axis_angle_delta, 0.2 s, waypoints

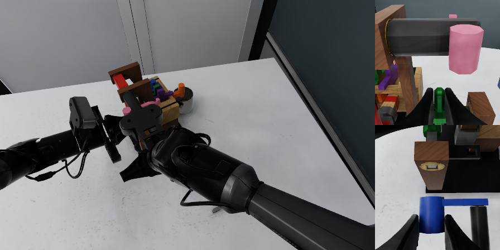R 330 -23 182, 46 18 -87, 37 -93 0, 22. L 427 24 193, 35 -92 -16, -93 -36 0, 10. Camera 81 -54 646, 57 -9 -81, -16 -99 0

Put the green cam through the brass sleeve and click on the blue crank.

right position: 0.0 -0.1 0.0; rotation: 0.61 -0.65 -0.46 0.3; gripper: 0.0
left position: -0.2 -0.2 0.0; rotation: 0.76 -0.31 0.58 0.1; gripper: 0.0
